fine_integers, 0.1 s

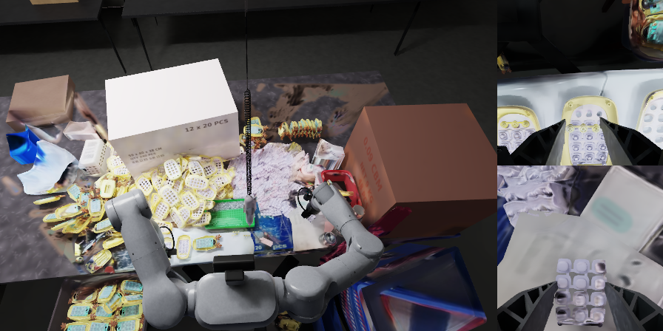R 429 -354 38, 8 11 -99, 58 -81 -4, 41. L 257 341 40, 7 0 -100, 0 100 0, 31. Camera -126 -27 1407, 53 -3 -85, -5 -100 0
42883,-35436,3802,-29160,-9262,-1667,4126,25693,34130,3994,46,30685,48,3091

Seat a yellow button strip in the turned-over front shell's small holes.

42883,-35442,3797,-29157,-9262,-1660,3450,25545,34744,3773,65,30663,26,2430
